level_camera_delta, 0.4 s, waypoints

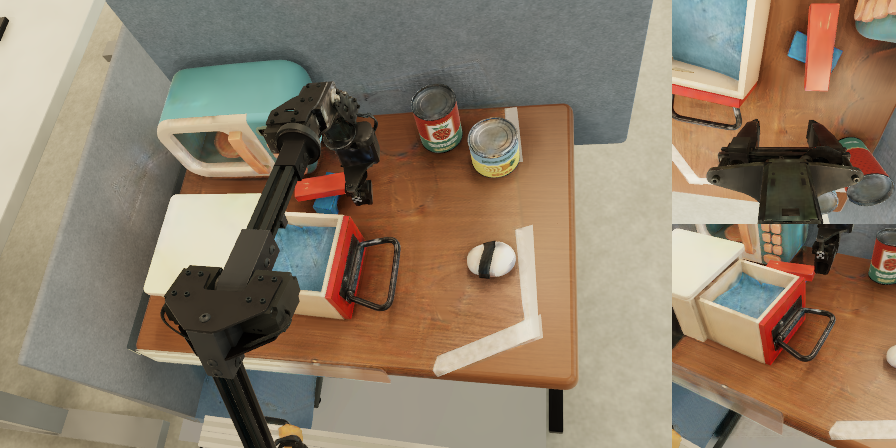R -164 648 417, 2 100 -2, -1 2 100, 47. Camera 744, -26 85 47, 96 29 0

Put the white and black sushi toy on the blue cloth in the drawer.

R637537411501505502501
